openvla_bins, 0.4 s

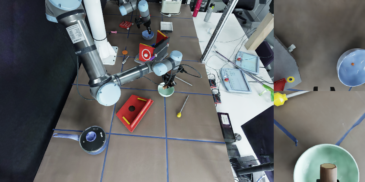R 237 -42 1156, -2 58 82, 60 66 -45, 26. L 122 -583 1442, 24 34 91, -27 -88 40, 22. Camera 1024, 1 -57 -82

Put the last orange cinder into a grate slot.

128 128 128 128 128 128 0 126 118 144 121 128 126 64
